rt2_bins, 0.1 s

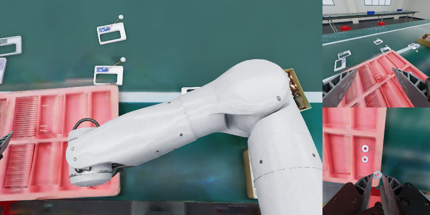R 181 119 81, 0 -1 -100, 14 -99 1, 20. L 262 386 196, 75 -35 -56, -41 -91 1, 83. Camera 119 -15 831, 30 0 -95, 1 -100 0

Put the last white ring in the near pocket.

0 127 135 118 130 127 132 253 128 128 128 128 128 128 0
